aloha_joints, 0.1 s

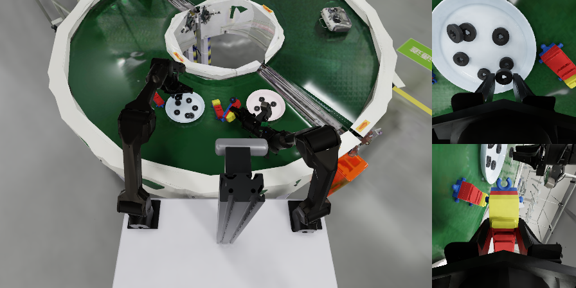R joints 24 113 -40 -22 -56 86, 404 -34 105, 72 66 -20, -2 32 95, 31. L joints -11 130 -114 -2 67 3, 504 211 62, 23 -5 -97, 18 98 0, 27. Camera -191 30 936, 47 0 -88, 3 -100 1
[-0.186, 2.264, -1.984, -0.027, 1.163, 0.047, 0.31, 0.423, 1.964, -0.697, -0.381, -0.980, 1.500, 0.36]

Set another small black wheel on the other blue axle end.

[-0.229, 2.145, -1.871, -0.111, 1.143, 0.155, 0.18, 0.423, 1.964, -0.697, -0.381, -0.980, 1.500, 0.17]
